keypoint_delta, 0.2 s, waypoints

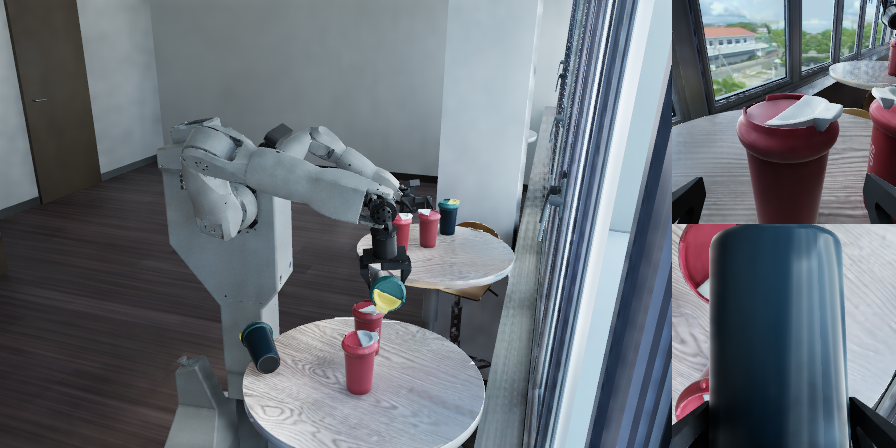R 122 634 1298, 7 99 12, 100 -7 0, 74. L 342 758 2237, 25 -3 -97, -97 1 -25, 89. Base. Head 0 32. Camera 871, 0 34 94, 100 0 0

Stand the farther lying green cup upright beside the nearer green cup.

R484495498529503489496496500 L500500500496500499504500501 B500500500
